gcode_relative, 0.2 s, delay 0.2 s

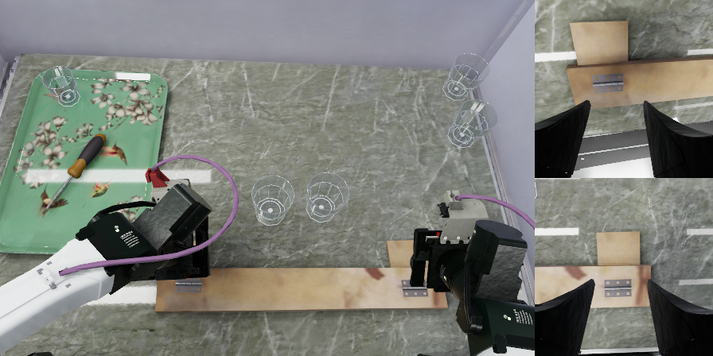R 212 -332 111, 68 -4 -73, 0 -100 6, 62. L 202 101 98, 34 -16 -93, 1 -98 18, 61. Camera -5 3 856, 45 -5 -89, -1 -100 6

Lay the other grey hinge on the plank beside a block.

T1 G91 G1 X0.0 Y0.0 Z0.0 A0.0 B0.0 C0.0 S61.9
T2 G91 G1 X-0.4 Y-0.2 Z-0.5 A0.0 B0.0 C0.0 S61.3
